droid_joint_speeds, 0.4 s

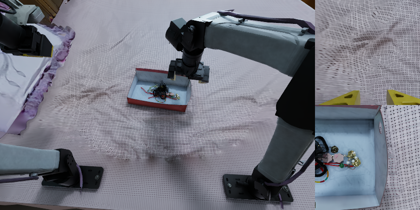R joints 38 109 98 -66 14 44, 352 -89 150, 33 -6 -94, -14 -99 1, 94. L joints 14 77 99 -83 5 12, 278 361 310, 48 2 -87, 1 -100 -2, 22. Camera -69 -5 548, 59 6 -81, 6 -100 -3

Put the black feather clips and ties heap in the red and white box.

[-0.37, -0.61, -0.27, -0.13, -0.08, -0.46, 0.00, 0.00, 0.00, 0.00, 0.00, 0.00, 0.00, 0.76]
